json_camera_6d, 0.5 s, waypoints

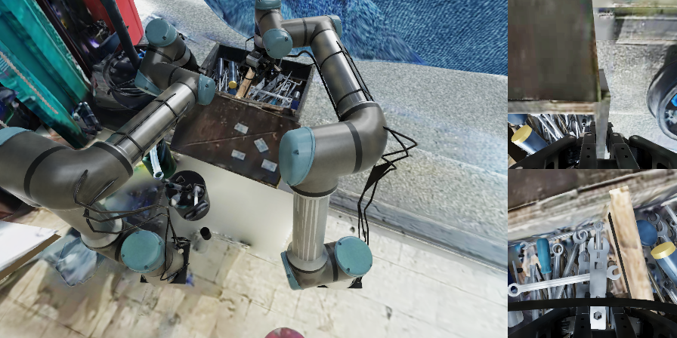R 37 -332 1081, -1 47 88, -83 -50 25, 23. L -211 -344 1071, 13 7 99, -94 -31 14, 15. Camera 1088, 1 -47 -88
{"right": {"position": [0.037, -0.332, 1.081], "rotation": [-0.555, 0.732, -0.395, -0.832, -0.496, 0.250], "gripper": 0.023}, "left": {"position": [-0.211, -0.344, 1.071], "rotation": [-0.316, 0.948, -0.024, -0.940, -0.310, 0.144], "gripper": 0.015}}

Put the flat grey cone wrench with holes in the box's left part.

{"right": {"position": [0.037, -0.359, 1.030], "rotation": [-0.560, 0.729, -0.392, -0.828, -0.497, 0.259], "gripper": 0.000}, "left": {"position": [-0.211, -0.344, 1.071], "rotation": [-0.315, 0.949, -0.023, -0.941, -0.308, 0.142], "gripper": 0.001}}
